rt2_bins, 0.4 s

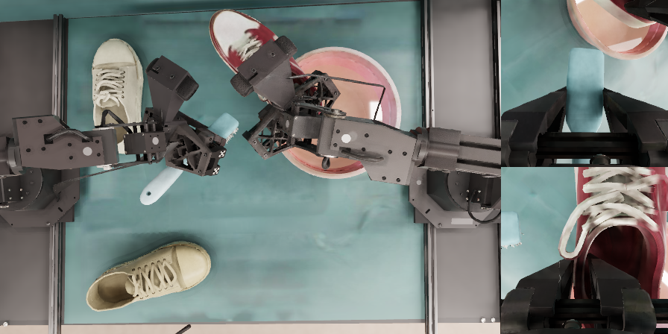R 128 -53 223, 34 27 -90, 66 -75 3, 11. L 78 51 215, 16 -60 -78, -51 -73 45, 30. Camera 4 -9 854, 3 0 -100, 0 -100 0

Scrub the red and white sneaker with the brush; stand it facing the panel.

0 136 161 112 138 134 99 255 105 120 117 135 103 141 255
